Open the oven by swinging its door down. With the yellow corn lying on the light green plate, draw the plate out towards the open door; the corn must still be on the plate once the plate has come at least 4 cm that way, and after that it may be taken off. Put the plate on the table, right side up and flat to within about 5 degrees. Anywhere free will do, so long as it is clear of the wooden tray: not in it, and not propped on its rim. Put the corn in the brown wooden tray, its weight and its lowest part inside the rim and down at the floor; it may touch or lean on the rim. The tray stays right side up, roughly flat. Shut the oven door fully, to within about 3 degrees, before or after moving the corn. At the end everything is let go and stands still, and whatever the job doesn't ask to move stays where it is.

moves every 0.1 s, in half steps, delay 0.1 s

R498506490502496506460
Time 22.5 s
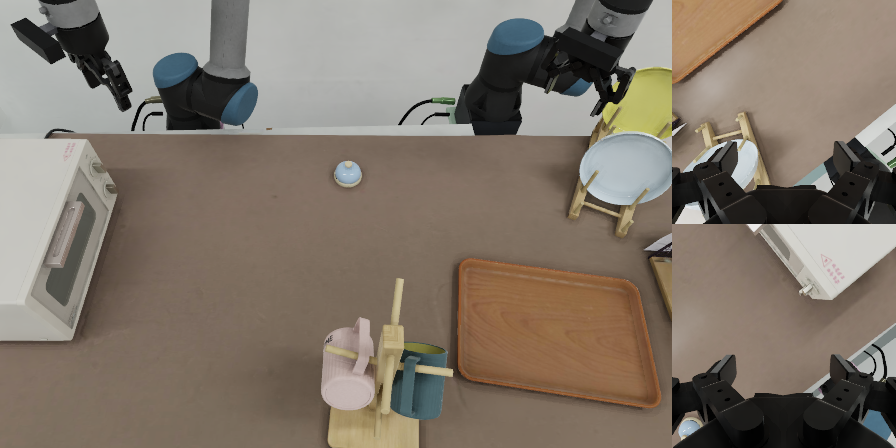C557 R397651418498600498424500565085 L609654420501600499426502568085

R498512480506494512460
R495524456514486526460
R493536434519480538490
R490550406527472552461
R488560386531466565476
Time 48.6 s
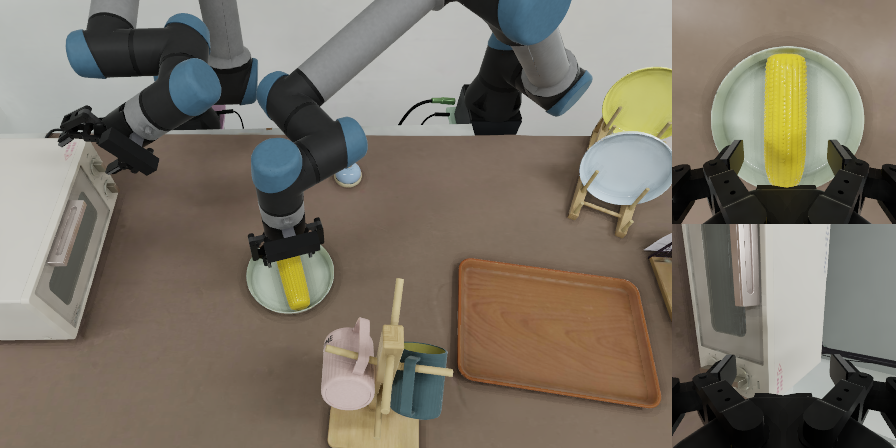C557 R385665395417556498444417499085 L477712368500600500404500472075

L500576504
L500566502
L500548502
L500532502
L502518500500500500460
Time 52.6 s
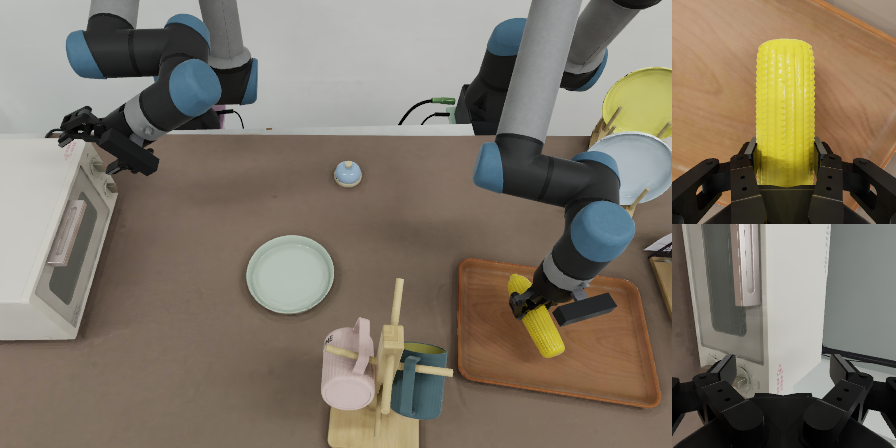C557 R385665395417556499444417498085 L595716342500600500404500472044

L508548498
L506530500
L504516500
L504508500
L504504500
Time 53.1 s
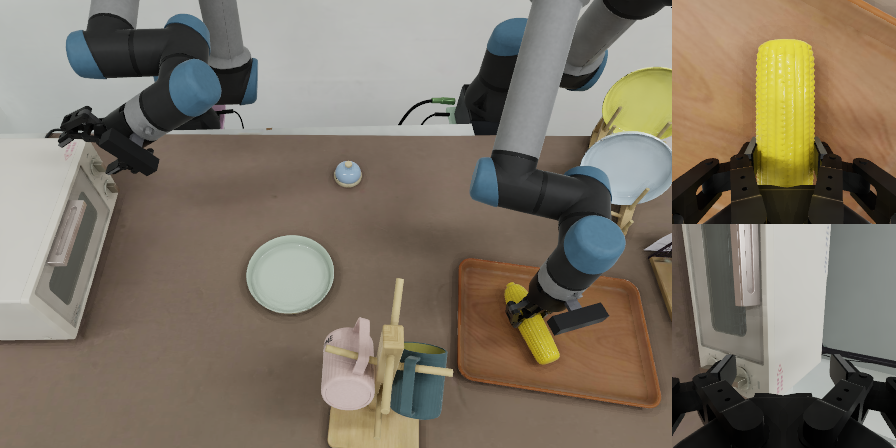C557 R385665395417556499444417498085 L595722342500600500404500472044

L504502500
L504500500
hold
hold
hold
hold
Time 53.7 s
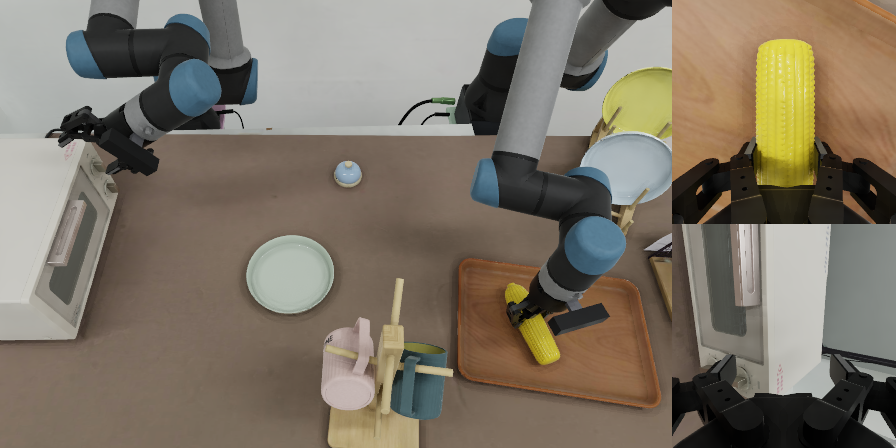C557 R385665395417556499444417498085 L596723342500600500404500472044

hold
L500498500500500500540
L500498500500500500540
L500496500500500500540
L500494500500500500540
L500480500500500500533
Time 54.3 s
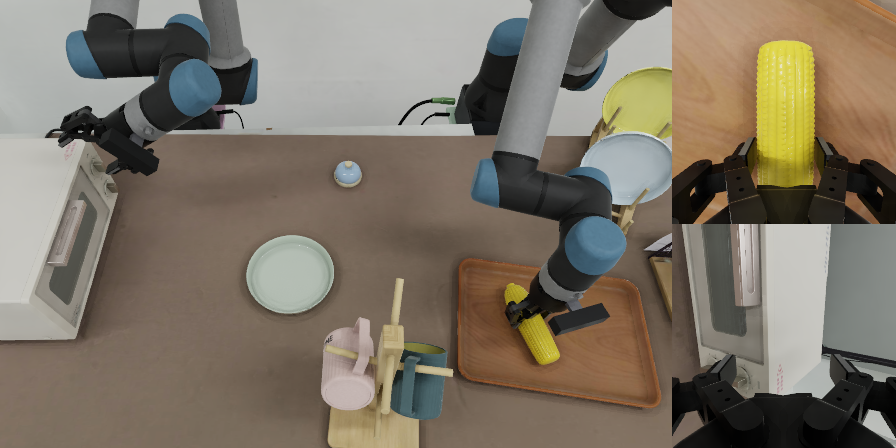C557 R385665395417556499444417498085 L596723342500600500404500472067

L500464498500500500518
L498430498
L498400496
L498376496
L498362496
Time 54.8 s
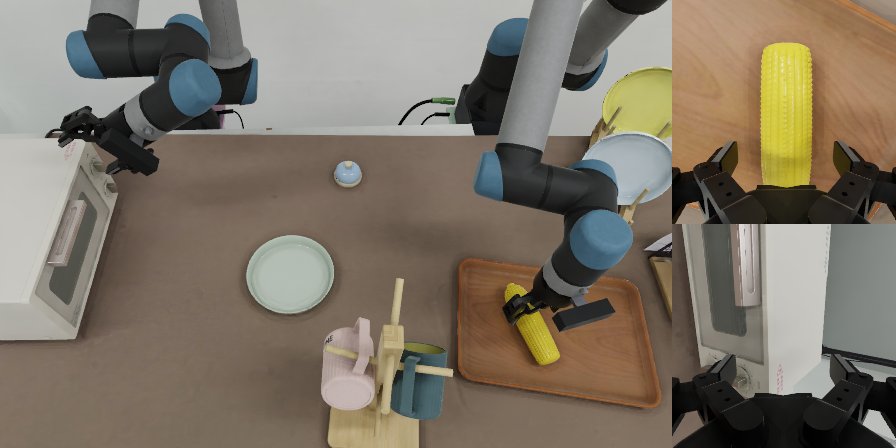C557 R385665395417556499444417498085 L596715342500600501404500472085

L498376498
L498394498
L498426498
L498452498
L498470496
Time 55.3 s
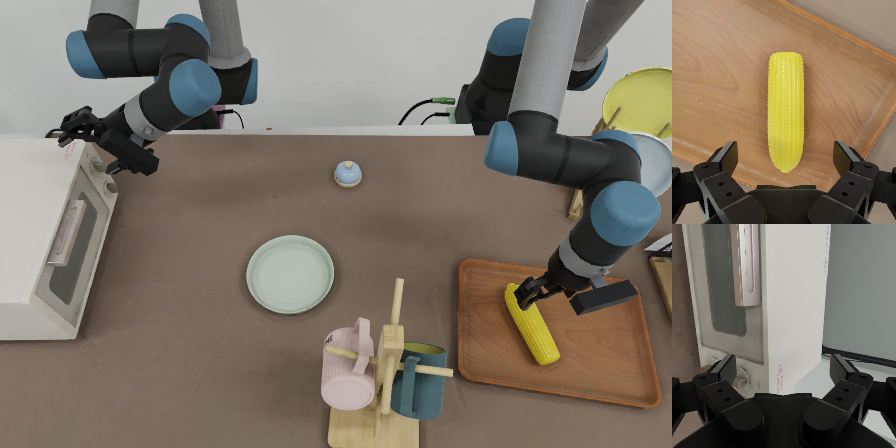C557 R385665395417556499444417498085 L596700342500600501404500472085

L498482496
L498488496
L498494498
hold
hold
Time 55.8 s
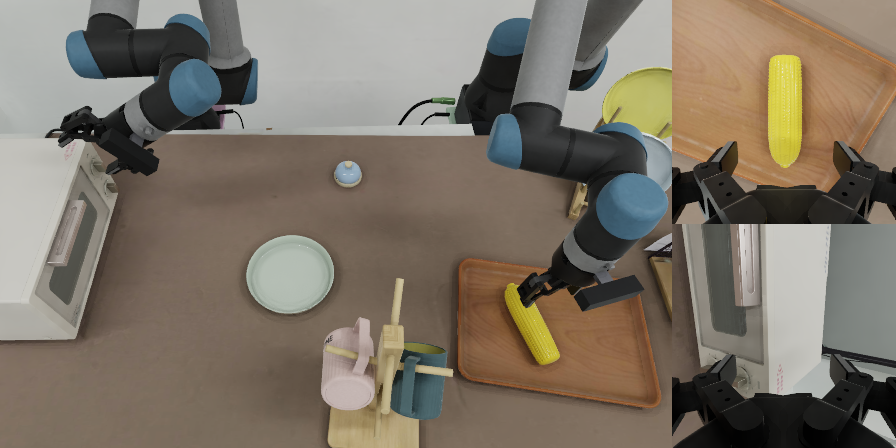C557 R385665395417556499444417498085 L596697342500600500404500472085

L500504500
L500506500
L500506500
L500506502
L500506502
L500506502
L500504502
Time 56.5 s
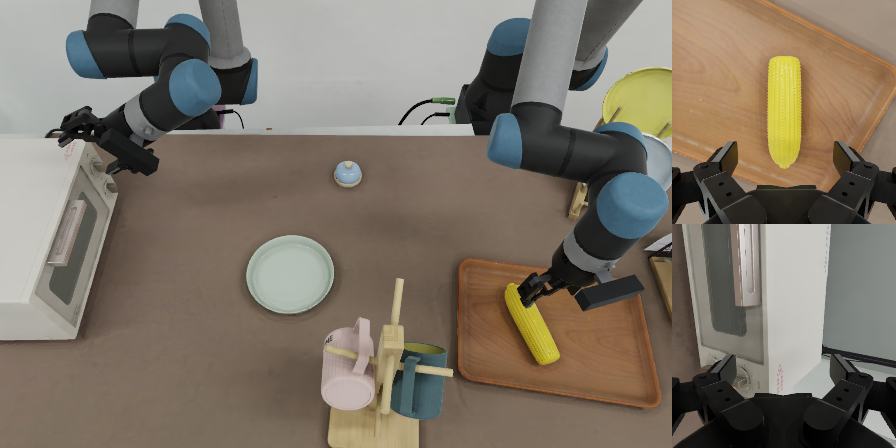C557 R385665395417556499444417498085 L596697341500600500404500472085

hold
hold
hold
hold
hold
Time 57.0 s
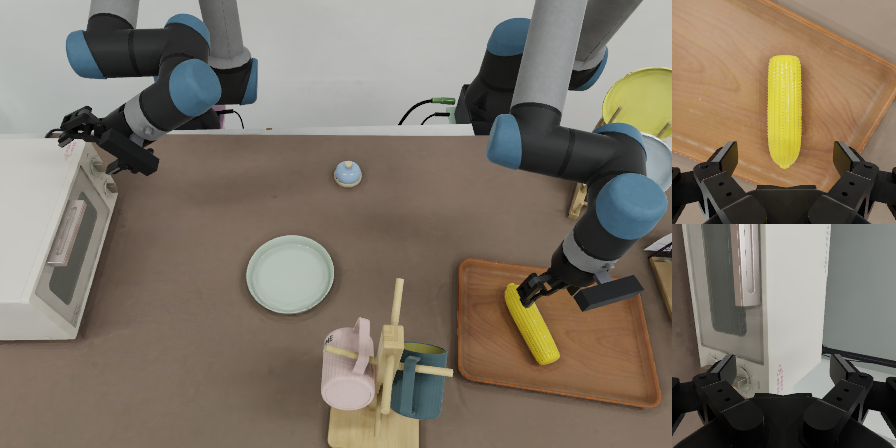C557 R385665395417556499444417498085 L596697342500600500404500472085

hold
hold
hold
hold
hold
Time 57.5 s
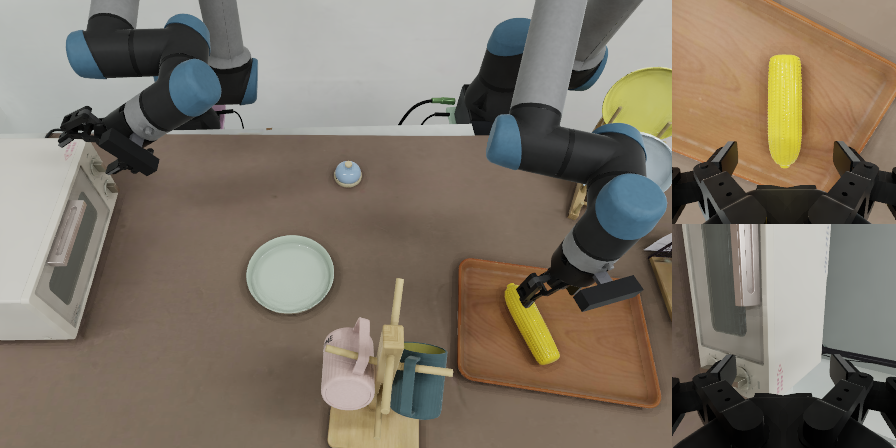C557 R385665395417556499444417498085 L596698342500600500404500472085

done
